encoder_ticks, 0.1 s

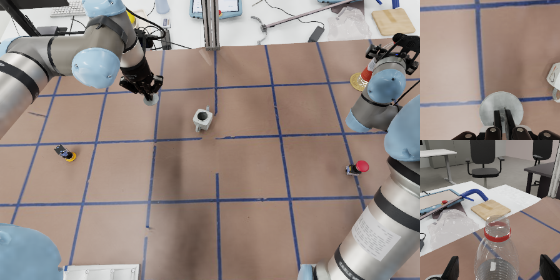R joints 67 -50 102 -210 -102 6, 765 -614 194, 75 -55 -37, -59 -81 -1, 87. L joints -93 -110 -86 -75 90 -1, 613 207 212, 0 0 -100, -5 -100 0, 8. Camera 179 -16 810, 41 4 -91, -1 -100 -5
2814,1474,3205,-337,887,2117,87,987,799,1073,1196,3070,2039,8

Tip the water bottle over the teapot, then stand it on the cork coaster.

2824,1362,3262,-281,877,2121,87,987,799,1073,1196,3070,2039,0
